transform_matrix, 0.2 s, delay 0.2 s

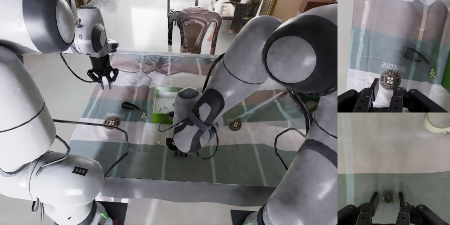R 305 -19 12, 0 0 -100, 0 -100 0, 40. L 538 345 179, 0 0 -100, 16 -99 0, 30. Camera -214 24 800, 70 2 -72, 6 -100 2
right matrix: 1.000 -0.002 0.002 0.305 -0.002 -1.000 -0.002 -0.019 0.002 0.002 -1.000 0.012; gripper: 0.040
left matrix: 0.986 0.164 -0.003 0.538 0.164 -0.986 0.002 0.345 -0.002 -0.002 -1.000 0.179; gripper: 0.030

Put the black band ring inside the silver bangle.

right matrix: 1.000 -0.001 0.002 0.305 -0.001 -1.000 -0.002 -0.018 0.002 0.002 -1.000 0.012; gripper: 0.036
left matrix: 0.986 0.164 -0.003 0.538 0.164 -0.986 0.002 0.345 -0.003 -0.003 -1.000 0.179
